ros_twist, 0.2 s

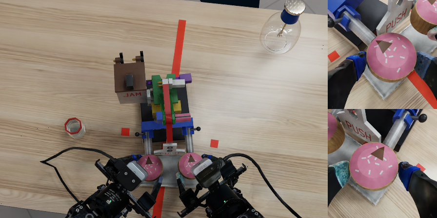R 216 -67 64, 63 55 -55, 68 -74 3, 60. L 201 24 63, 70 -51 -49, -61 -79 -4, 60. Camera 60 -25 895, 32 4 -95, 12 -99 0

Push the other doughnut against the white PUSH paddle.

right_twist: {linear: {x: -0.020, y: -0.005, z: -0.009}, angular: {x: -0.05, y: 0.02, z: 0.02}}
right_gripper: {position: 0.058}
left_twist: {linear: {x: -0.020, y: -0.004, z: -0.006}, angular: {x: 0.02, y: 0.02, z: 0.03}}
left_gripper: {position: 0.057}
